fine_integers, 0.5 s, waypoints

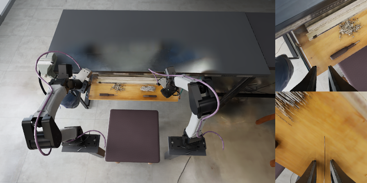R 318 -205 14, 11 11 -99, 66 -75 -1, 18. L 305 281 151, 49 -30 -82, -51 -86 1, 16. Camera -160 -33 977, 46 2 -89, 3 -100 -1
31767,-20499,1384,-28718,-10801,-2236,1812,30484,28074,15117,27450,-7431,8687,1595

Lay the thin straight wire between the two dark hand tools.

31823,-20455,1259,-28772,-10783,-2305,1324,30438,28097,15053,27453,-7429,8632,1611
